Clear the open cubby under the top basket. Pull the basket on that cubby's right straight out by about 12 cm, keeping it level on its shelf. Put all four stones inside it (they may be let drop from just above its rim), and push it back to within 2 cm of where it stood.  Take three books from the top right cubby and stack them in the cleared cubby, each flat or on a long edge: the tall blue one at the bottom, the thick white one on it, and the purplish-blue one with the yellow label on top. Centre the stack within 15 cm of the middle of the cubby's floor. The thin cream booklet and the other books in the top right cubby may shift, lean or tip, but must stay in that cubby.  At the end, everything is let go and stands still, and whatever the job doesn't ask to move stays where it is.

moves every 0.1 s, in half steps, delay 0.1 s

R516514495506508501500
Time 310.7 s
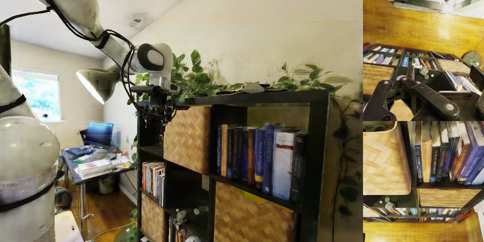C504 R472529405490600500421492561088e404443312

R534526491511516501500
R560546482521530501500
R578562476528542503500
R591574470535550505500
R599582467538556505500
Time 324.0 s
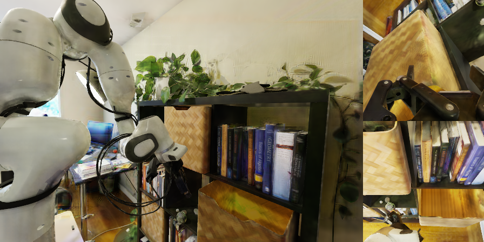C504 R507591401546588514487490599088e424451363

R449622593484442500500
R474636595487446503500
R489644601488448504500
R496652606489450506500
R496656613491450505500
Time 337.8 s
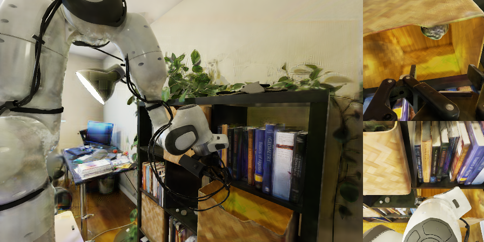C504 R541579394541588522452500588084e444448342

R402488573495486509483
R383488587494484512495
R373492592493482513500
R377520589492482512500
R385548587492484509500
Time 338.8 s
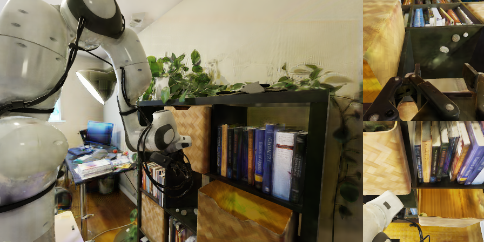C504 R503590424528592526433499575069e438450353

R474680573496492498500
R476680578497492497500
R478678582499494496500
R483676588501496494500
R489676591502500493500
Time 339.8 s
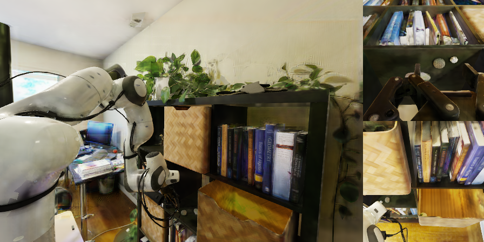C504 R492641452530591528433500574069e439491397

R542590590512520483500
R535576572509516485500
R531566557506514488500
R525552541502510490500
R518542529501506492500
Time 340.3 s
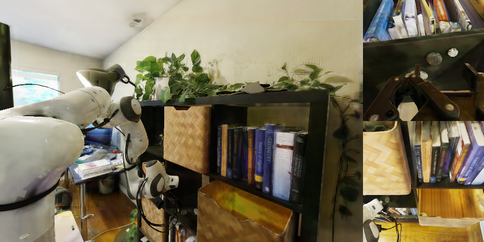C504 R497651465540587530442498582069e431509405

R512534518498504494500
R508530509
R507526505
R504524502
R504524499
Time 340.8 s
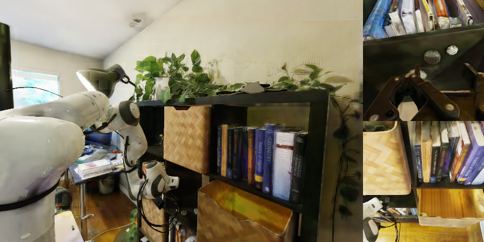C504 R499653468542586529444499583069e429514406

R503522500
R501516502
R501510502
hold
hold
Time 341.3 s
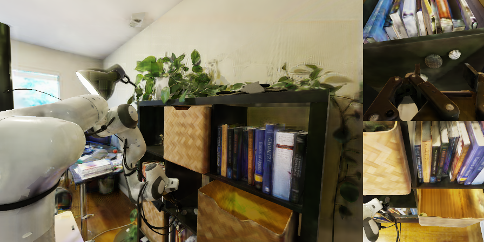C504 R499657468543586528444501583069e427517407

R502496499
R499496498
R497496497
R497496497
R497496497
R497496497
R497496497
R497496497
R497496497
R497496497
R497498497
R497498497
hold
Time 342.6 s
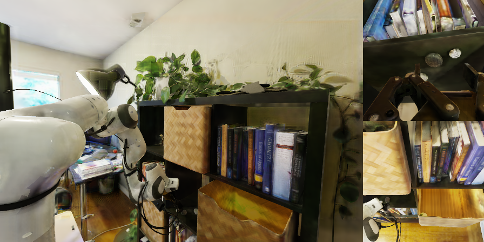C504 R500656469544585528445501583069e427517407

hold
hold
R496502501
R497502503
hold
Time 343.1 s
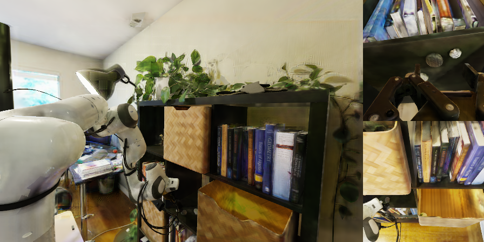C504 R499656468543586528445501583069e427517407

hold
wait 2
R516512507500502500500
R531524516501506502500
R548542528501510502500
R561556538503512500500
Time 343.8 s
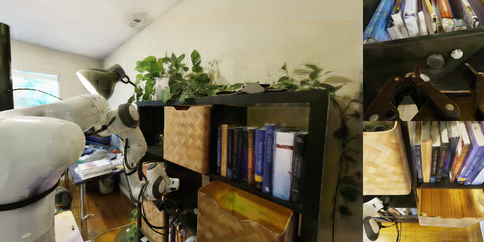C504 R501657468543586526446501584069e428518407

R554562536503510497500
R541562531505506496500
R524554527505504496500
R516546523505502496500
R512534521505502496500
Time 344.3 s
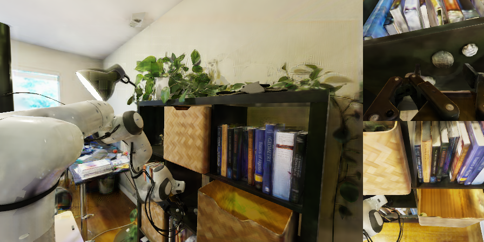C504 R508663471543587524450501586069e433525406

R511526520505502496500
R510522515505502496500
R507520512505502496500
R506518511
R505518509
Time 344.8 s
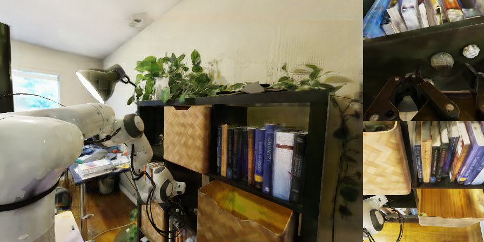C504 R509665473543587525449501586069e434528405

R505516509
R503516507
R504510505
R504504505
R503498503
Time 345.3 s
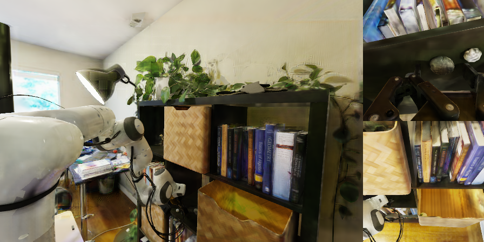C504 R509668473543587525450500587069e434531405

R500494503
R498494501
R497494500
R497496497
R499498496
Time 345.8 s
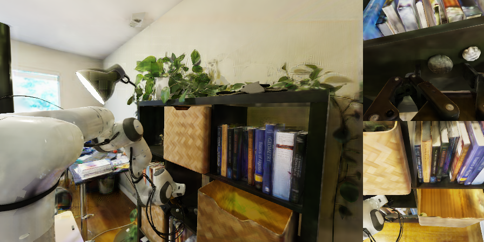C504 R510667474544586526450500587069e433532405

R501498494
R499498493
R499500493
R499498496
hold
hold
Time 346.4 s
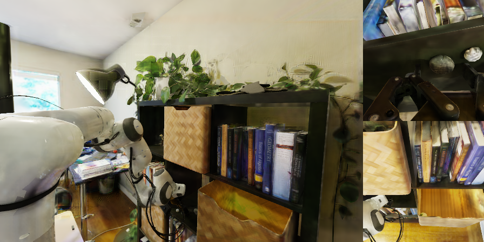C504 R510667474545586526450500587069e433532405

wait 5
R497498500498500501460
R499500498498500501460
R499500498498500501460
R497502497498500501460
R497502500498500501460
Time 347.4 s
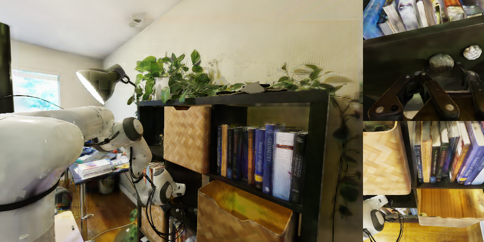C504 R510667474545586526450500587042e433532405

R497502500498500501462
R497502500498500501462
R497502500498500501462
R497502500
R497502500
hold
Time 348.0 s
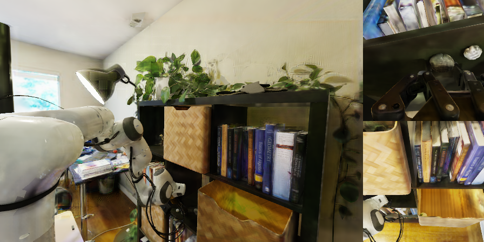C504 R510667474545586526450500587037e433531405

hold
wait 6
R487486493
R475468484
R457444463498494501490
R446420446497488503490
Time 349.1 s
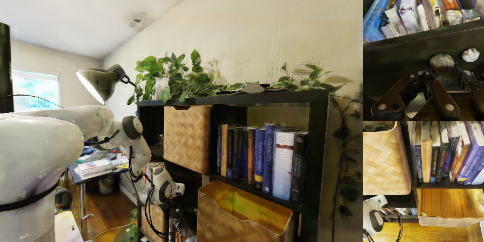C504 R508666473544586525451500587037e432528406

R439404418495478507490
R437396394493472511490
R443384379491470515490
R452376374493470516490
R470358380496476514490
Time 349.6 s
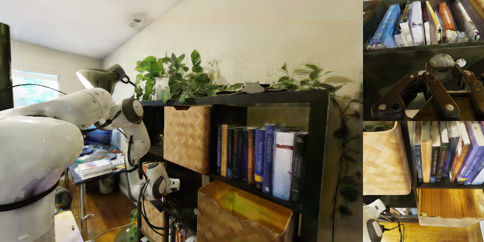C504 R497654459536590525438502579037e434507403

R484344387496482511490
R502332398499490508490
R513326408499496506490
R525324413501502504490
R536324417500506503490
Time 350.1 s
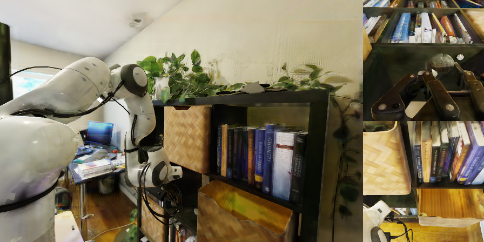C504 R496629441528592526431501572037e442478388

R544324421500508503490
R551324420501510502490
R555324422501512502490
R557324421502512499490
R569336414503514497490
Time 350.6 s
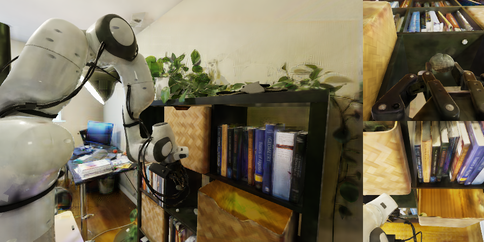C504 R503599429527593524433500575037e440455364

R578348406503516497490
R602394394506520495490
R622432387508522491490
R630480387508524491490
R631512395507524489490
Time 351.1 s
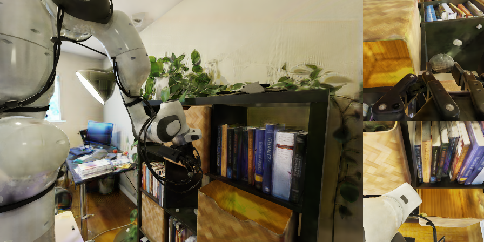C504 R517578412531592523440500580037e435445343

R623524417508522488490
R615530433507520487490
R601528450507518487490
R592522462507516489490
R578514476505514491490
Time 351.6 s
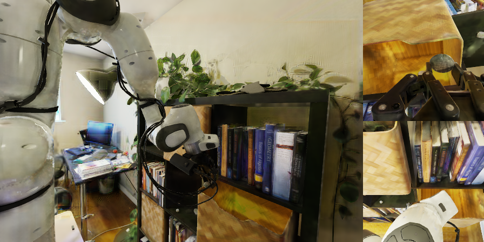C504 R532581396536591522448500585037e440447343

R569508483505512491490
R556502493507510492490
R547500498505508493490
R544500498505508493490
R544498498505508493490
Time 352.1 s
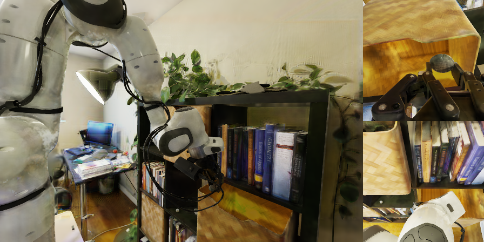C504 R536583394538590522450500586037e444448343

R542498497505508493490
R542498497505508493490
R536502497503508495490
R524504498
R513504500
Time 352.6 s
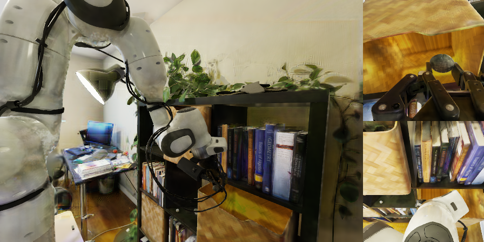C504 R540583393541589522452500588037e446449343

R506500501
R502498499
R499496498
R496496498
R493496501
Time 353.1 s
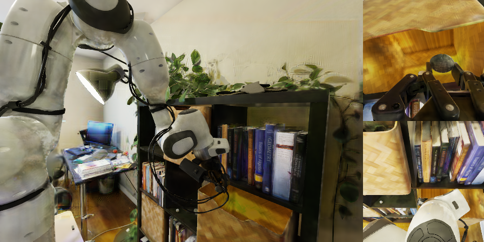C504 R542583393541588522453500589037e448450344

R493496501
R493496501
R494496499
R496496498
R495496497
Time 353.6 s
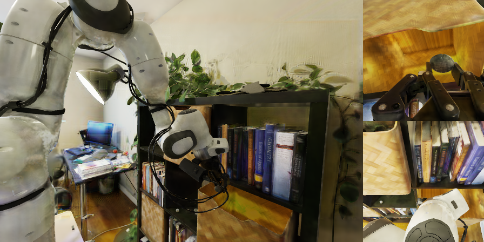C504 R542583394541588522453500588037e447450344

R495496497
R495498497
R495498497
R496500498
hold
hold
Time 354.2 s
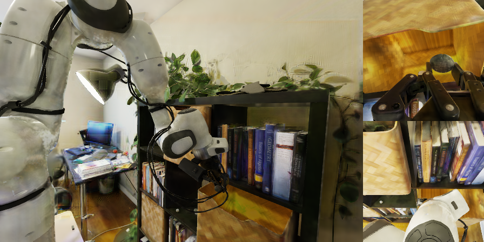C504 R541583394542588522453500588037e447450344

hold
R500500500500500500533
R500498500500500500533
R481492515498494501533
R461486531498490501525
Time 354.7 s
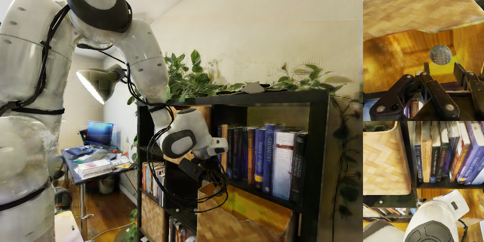C504 R541583394542588522453500588049e446449344

R430478556498480504516
R405472574497474505506
R387472586495470507500
R376472595495466507500
R374500596495466507500
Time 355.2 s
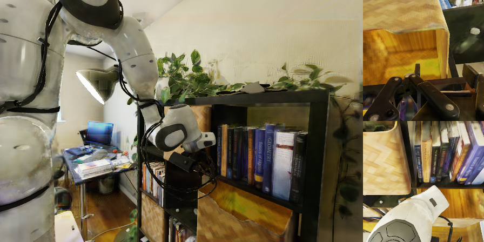C504 R528579406537589527442500581070e440447344

R380528594494466505500
R398572587494470505500
R414606582494474502500
R434634581496476501500
R444654581496478501500
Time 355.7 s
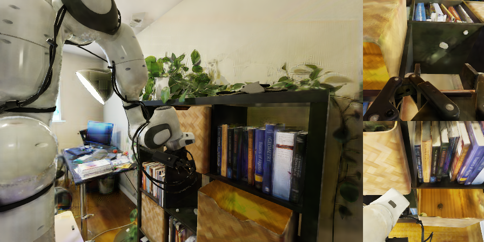C504 R506585422528591530427500568070e437448349

R451664586497478503500
R456666592498478501500
R460666597500478500500
R458666598500478500500
R459668602502478499500
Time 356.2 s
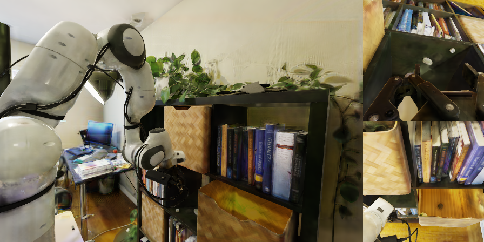C504 R494610434522592531419500558070e447462369

R462668605503478500500
R474664608506478498500
R485658609507480497500
R504644607511482494500
R517632607514482492500
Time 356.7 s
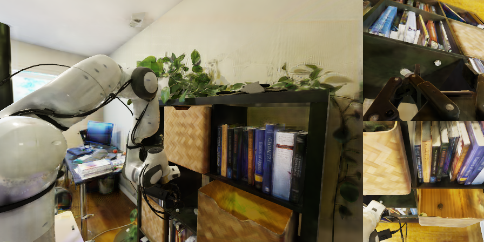C504 R487635449518592533413499549070e453483386

R526612600515484490500
R532598590515486490500
R527580575514488492500
R522568562513490494500
R515554547509492495500
